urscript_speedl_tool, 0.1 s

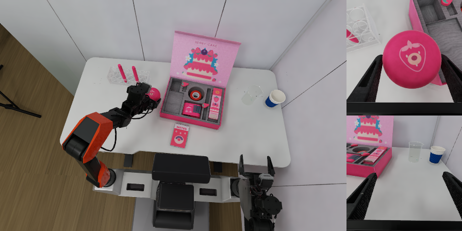R 355 758 126, 7 -4 100, 99 -8 -7, 100. L -94 795 433, 39 55 74, 89 -1 -46, 84. Camera 907, 2 92 39, 100 -2 0

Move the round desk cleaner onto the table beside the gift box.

speedl(in_tool([0.000, 0.000, 0.000, 0.00, 0.00, 0.00]), a=5) # right
rq_move(1) # right
speedl(in_tool([-0.107, -0.047, 0.030, 0.02, 0.05, -0.01]), a=5) # left
rq_move(74) # left
